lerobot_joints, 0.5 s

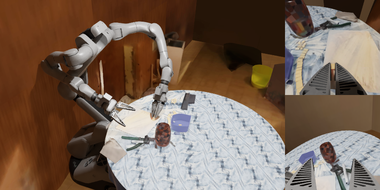R joints -126 17 9 -164 16 -23 12, 335 -264 189, 92 -1 -38, -13 -95 -29, 119. L joints -46 42 137 -98 -58 -3 -30, 423 -11 34, -8 -65 -75, -99 13 0, 12. Camera 855 -1468 1255, -28 78 -56, 94 34 0
{"right_j1.pos": -126.4, "right_j2.pos": 16.7, "right_j3.pos": 8.5, "right_j4.pos": -164.4, "right_j5.pos": 16.5, "right_j6.pos": -23.4, "right_j7.pos": 12.0, "right_grip.pos": 99, "left_j1.pos": -46.1, "left_j2.pos": 42.1, "left_j3.pos": 137.3, "left_j4.pos": -97.6, "left_j5.pos": -57.8, "left_j6.pos": -3.1, "left_j7.pos": -29.8, "left_grip.pos": 10}

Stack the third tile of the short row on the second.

{"right_j1.pos": -126.4, "right_j2.pos": 16.7, "right_j3.pos": 8.5, "right_j4.pos": -164.4, "right_j5.pos": 16.5, "right_j6.pos": -23.4, "right_j7.pos": 12.0, "right_grip.pos": 99, "left_j1.pos": -45.3, "left_j2.pos": 41.1, "left_j3.pos": 136.8, "left_j4.pos": -97.4, "left_j5.pos": -58.5, "left_j6.pos": -2.7, "left_j7.pos": -29.0, "left_grip.pos": 6}
